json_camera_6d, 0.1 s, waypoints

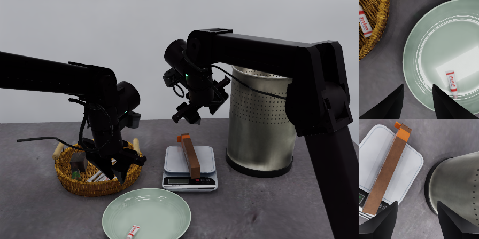R 65 -7 836, 14 54 83, 78 -57 24, 45. L -144 132 740, 6 84 54, 86 23 -46, 31. Camera 545, 0 -91 -42
{"right": {"position": [0.065, -0.007, 0.836], "rotation": [-0.606, -0.618, 0.502, 0.784, -0.571, 0.244], "gripper": 0.045}, "left": {"position": [-0.144, 0.132, 0.740], "rotation": [0.506, -0.491, 0.709, 0.860, 0.226, -0.458], "gripper": 0.031}}

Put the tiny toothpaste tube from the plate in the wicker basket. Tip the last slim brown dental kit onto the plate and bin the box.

{"right": {"position": [0.052, 0.012, 0.845], "rotation": [-0.506, -0.690, 0.518, 0.859, -0.456, 0.232], "gripper": 0.047}, "left": {"position": [-0.132, 0.146, 0.719], "rotation": [0.504, -0.494, 0.709, 0.861, 0.225, -0.456], "gripper": 0.032}}
